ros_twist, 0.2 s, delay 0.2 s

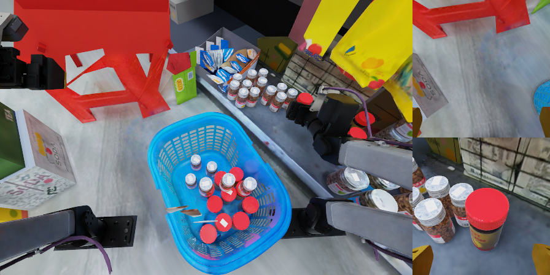R 349 -370 240, 86 -28 -44, -30 -95 1, 79. L 277 351 435, 47 0 -88, -2 -100 -1, 93. Camera -13 8 694, 49 -4 -87, -4 -100 2

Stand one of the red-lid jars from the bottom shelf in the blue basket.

right_twist: {linear: {x: 0.003, y: 0.000, z: 0.000}, angular: {x: 0.00, y: -0.02, z: 0.00}}
right_gripper: {position: 0.080}
left_twist: {linear: {x: 0.000, y: 0.000, z: 0.000}, angular: {x: 0.00, y: 0.00, z: 0.00}}
left_gripper: {position: 0.093}
